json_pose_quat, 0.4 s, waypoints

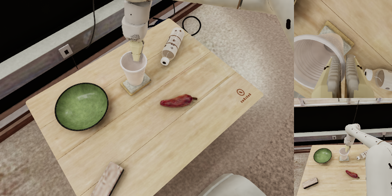R 688 -77 124, -9 11 -99, 62 -77 -14, 12. Camera 288 200 705, 36 -29 -89, -65 -76 -1
{"arm": {"position": [0.688, -0.077, 0.124], "rotation": [0.068, -0.941, -0.331, 0.023], "gripper": 0.012}}

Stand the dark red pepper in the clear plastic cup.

{"arm": {"position": [0.688, -0.082, 0.152], "rotation": [0.070, -0.941, -0.331, 0.021], "gripper": 0.037}}
